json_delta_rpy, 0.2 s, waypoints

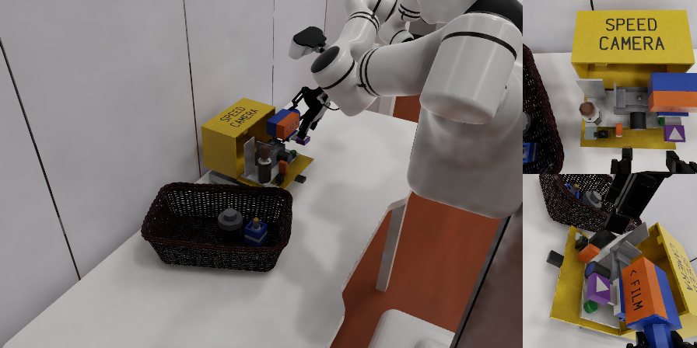R 430 -200 145, 56 64 -53, 71 -3 71, 28. L 340 -84 186, 36 0 -93, -3 -100 -1, 45. Camera -50 783 731, 42 -70 -58, -86 -51 0

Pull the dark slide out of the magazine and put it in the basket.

{"right": {"position": {"x": -0.1, "y": 12.9, "z": -0.7}, "rotation": {"roll": 0.5, "pitch": -0.1, "yaw": 0.8}, "grip": 0.00}, "left": {"position": {"x": -0.5, "y": -0.1, "z": -0.5}, "rotation": {"roll": 0.0, "pitch": -0.1, "yaw": -0.4}, "grip": 0.70}}
